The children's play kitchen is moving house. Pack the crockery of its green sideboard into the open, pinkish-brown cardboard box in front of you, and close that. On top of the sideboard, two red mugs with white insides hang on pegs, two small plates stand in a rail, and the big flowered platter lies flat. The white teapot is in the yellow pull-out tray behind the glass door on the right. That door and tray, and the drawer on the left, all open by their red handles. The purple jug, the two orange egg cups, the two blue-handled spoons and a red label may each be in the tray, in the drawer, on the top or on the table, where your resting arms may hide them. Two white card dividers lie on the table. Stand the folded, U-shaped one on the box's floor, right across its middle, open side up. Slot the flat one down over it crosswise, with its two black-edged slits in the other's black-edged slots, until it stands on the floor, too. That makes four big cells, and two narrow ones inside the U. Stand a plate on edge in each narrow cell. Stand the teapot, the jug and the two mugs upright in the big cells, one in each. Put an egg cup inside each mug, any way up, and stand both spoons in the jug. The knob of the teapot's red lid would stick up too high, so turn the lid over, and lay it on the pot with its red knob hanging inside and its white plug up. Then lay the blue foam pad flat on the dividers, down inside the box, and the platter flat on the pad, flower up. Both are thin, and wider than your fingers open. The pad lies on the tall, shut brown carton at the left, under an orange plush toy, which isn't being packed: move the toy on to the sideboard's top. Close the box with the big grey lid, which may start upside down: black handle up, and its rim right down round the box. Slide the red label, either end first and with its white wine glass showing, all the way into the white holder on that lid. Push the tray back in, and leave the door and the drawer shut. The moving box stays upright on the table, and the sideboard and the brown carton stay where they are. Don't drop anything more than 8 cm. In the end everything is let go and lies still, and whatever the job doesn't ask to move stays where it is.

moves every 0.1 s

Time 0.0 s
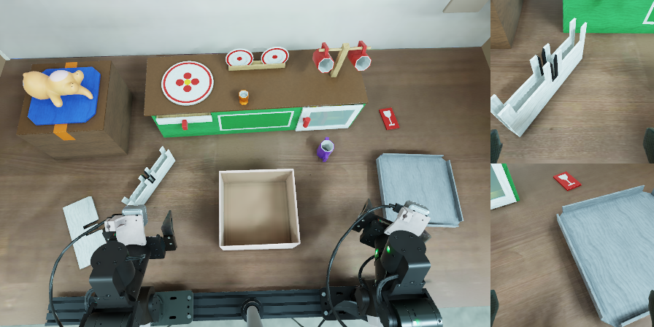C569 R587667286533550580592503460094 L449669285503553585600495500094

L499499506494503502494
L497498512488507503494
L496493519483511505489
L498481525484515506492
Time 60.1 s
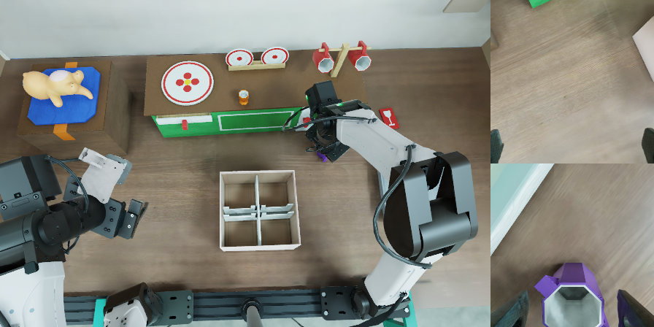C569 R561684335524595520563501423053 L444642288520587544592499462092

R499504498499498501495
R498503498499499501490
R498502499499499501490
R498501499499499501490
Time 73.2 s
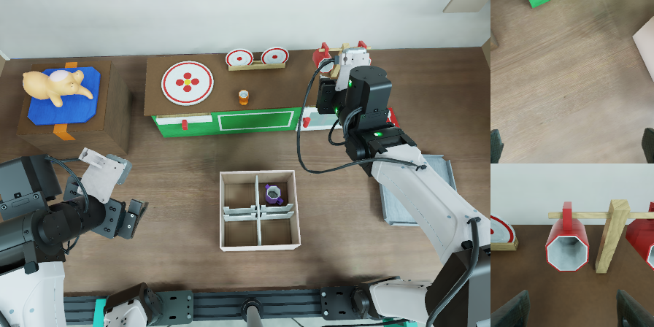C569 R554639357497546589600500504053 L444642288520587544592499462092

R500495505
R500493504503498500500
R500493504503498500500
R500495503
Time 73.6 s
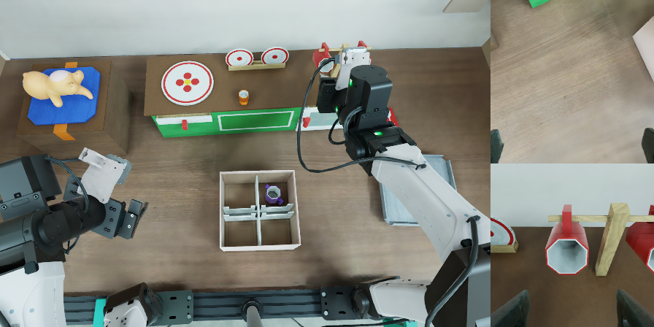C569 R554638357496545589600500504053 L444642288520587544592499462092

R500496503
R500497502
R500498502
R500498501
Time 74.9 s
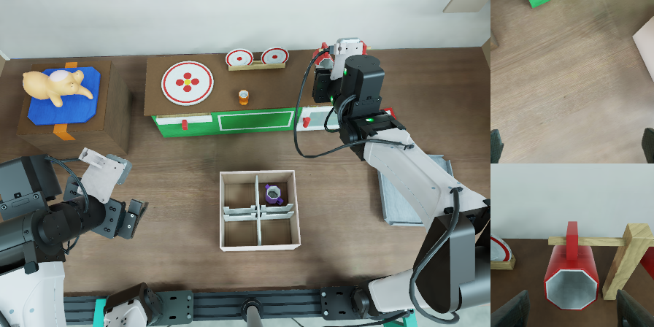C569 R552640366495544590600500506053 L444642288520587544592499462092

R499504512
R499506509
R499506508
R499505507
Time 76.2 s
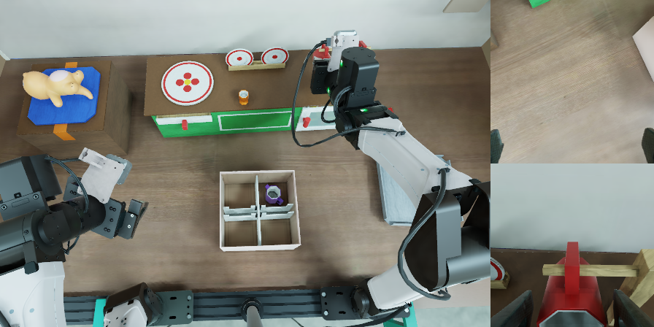C569 R552641372494542591600501506046 L444642288520587544592499462092

R500506498499500500490
R500505498499500500490
R500505498499500500490
R500505498499500500490
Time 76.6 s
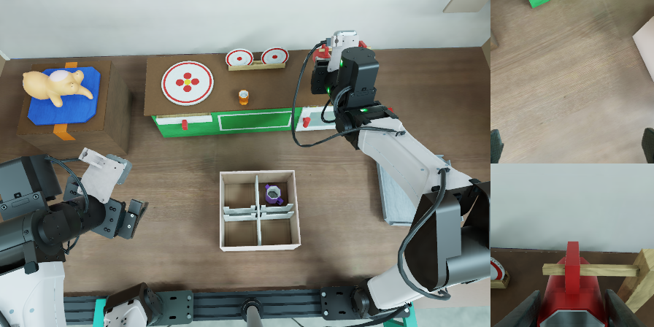C569 R552641372494542591600501506038 L444642288520587544592499462092

R500505498499500500495
R500505498499500500495
R500505498499500500495
R500505498499500500505
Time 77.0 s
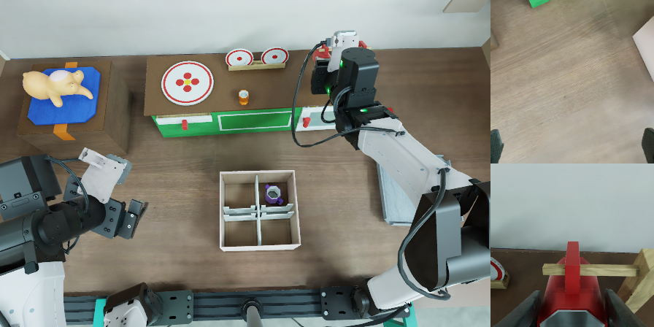C569 R552641372494541591600501506038 L444642288520587544592499462092

R500505498
R500505499
R500504499
R500504499
R500504499
R500504499
R500504499
R500504499
R500504499
R500504499
R500503499
R500503499
R500503499
R490502497
R479501495498499499500
R475498483
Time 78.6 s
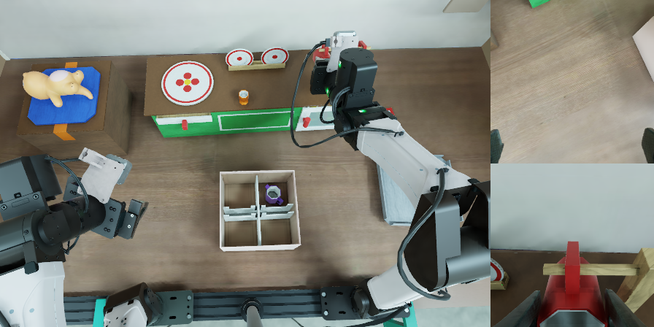C569 R551641372496541591600500504038 L444642288520587544592499462092

R469494472
R471495473498497500500
R478497472495497501500
R484498471491498501500
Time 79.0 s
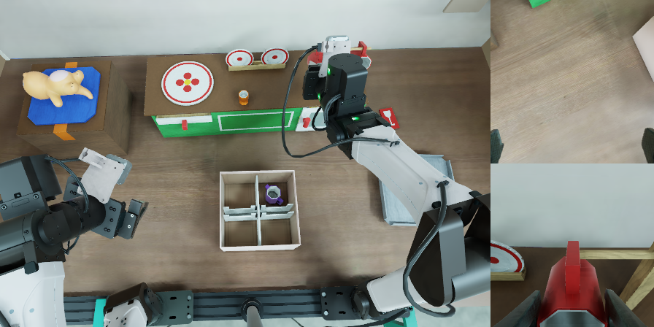C569 R547639366498542591600499502038 L444642288520587544592499462092

R479497460485497501500
R473497456482497501500
R464498455482496502500
R456499453482494504500
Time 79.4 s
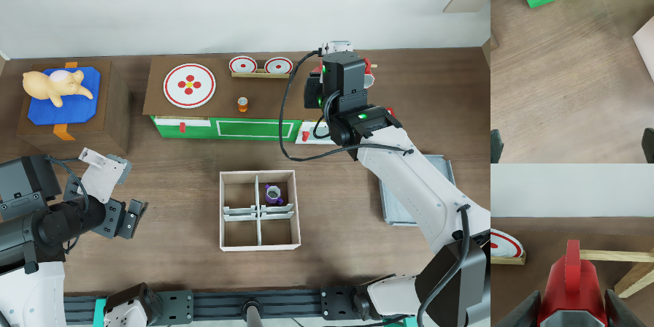C569 R548638356507558581600495495038 L444642288520587544592499462092

R451499453483492505500
R443500451483489507500
R438500451484488509500
R456475472495498510500
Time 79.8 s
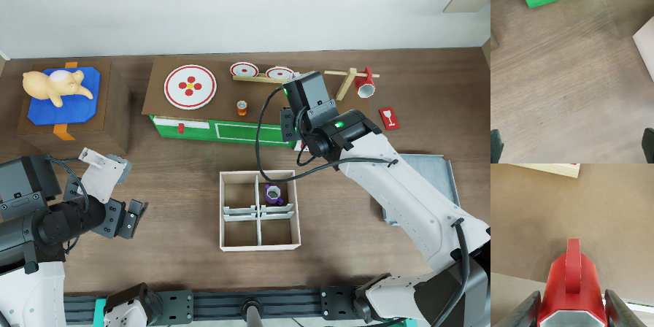C569 R534649336501581559599493508038 L444642288520587544592499462092

R473464491503502509500
R472463493504503509500
R471468486500503507500
R465469480498503507500
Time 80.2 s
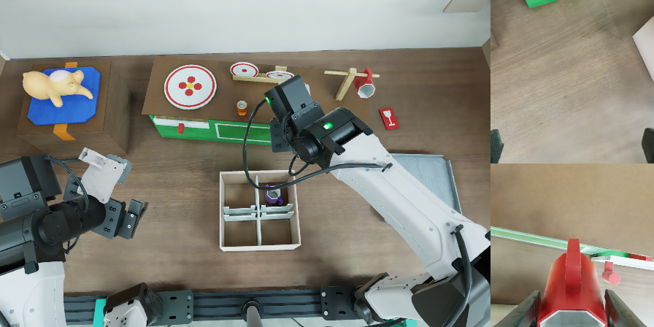C569 R529648328501586551600495508038 L444642288520587544592499462092

R471469492503503508500
R471471492502504509500
R470474486499504507500
R463475480496503508500
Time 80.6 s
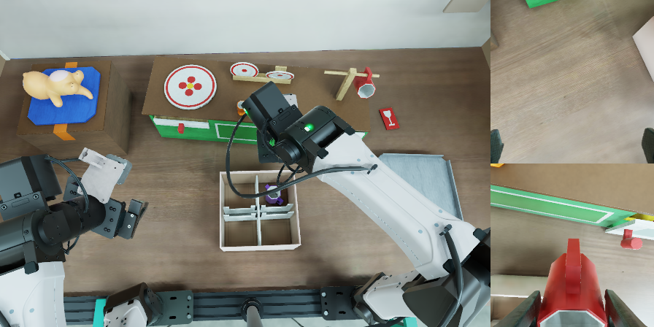C569 R521647318503592539600494507038 L444642288520587544592499462092

R468475489500503509500
R468477489499503509500
R467479483496503508500
R461481479494502509500
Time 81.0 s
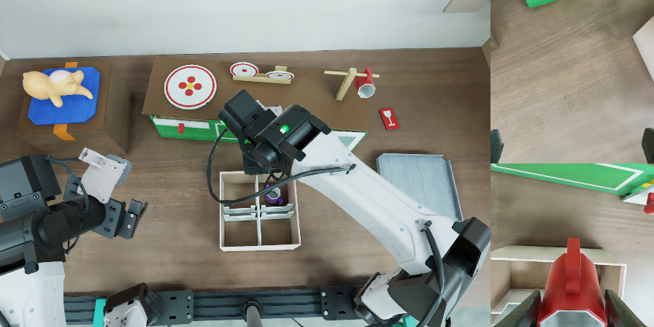C569 R514647309504596528600494506038 L444642288520587544592499462092

R459486478491503509500
R460489478489504509500
R466488486493503509500
R471492491491503510500
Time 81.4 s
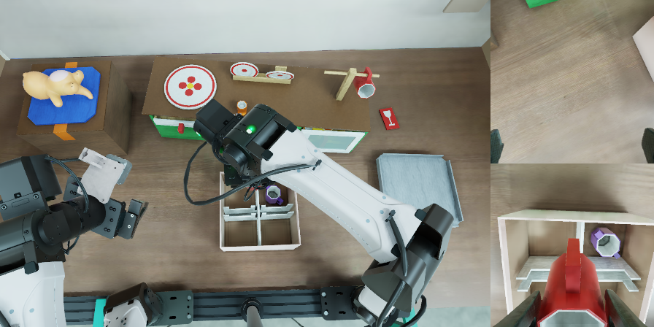C569 R507650301505599511600495505038 L444642288520587544592499462092

R475495493488503509500
R478493498492502509500
R480496503498502508500
R484495507502502508500
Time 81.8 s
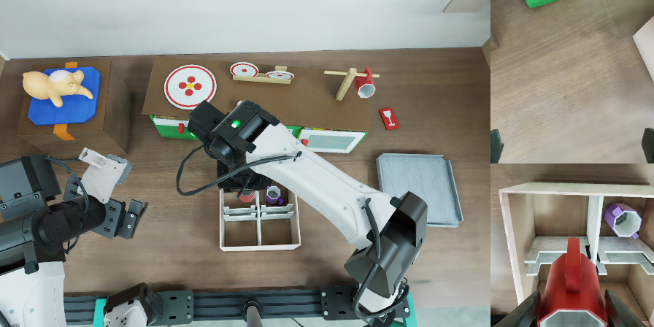C569 R504654297504600497600496504038 L444642288520587544592499462092

R487496509504501507500
R489499509504501505500
R491501508504501504500
R491500509504501504500
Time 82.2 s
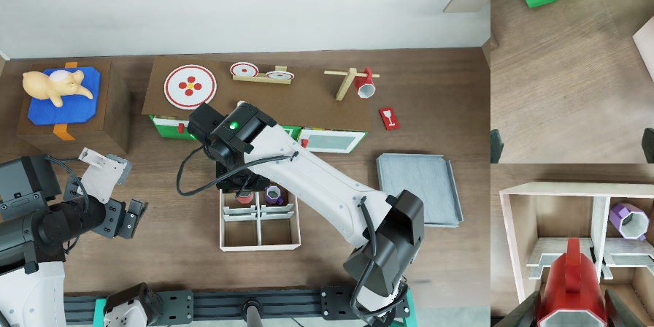C569 R503656297503600496600497504038 L444642288520587544592499462092

R492500509504501504500
R491500509504501504500
R491499509504501504500
R491496509504501504500
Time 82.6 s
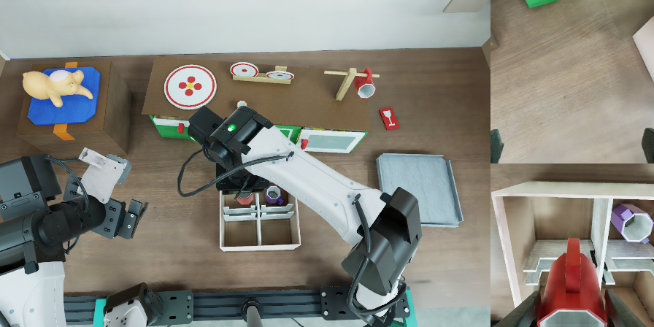C569 R503659297504600495600496504038 L444642288520587544592499462092

R492493509504501505500
R491491509505501505500
R491491509505501505500
R491490509505501505500
R491490509505501505500
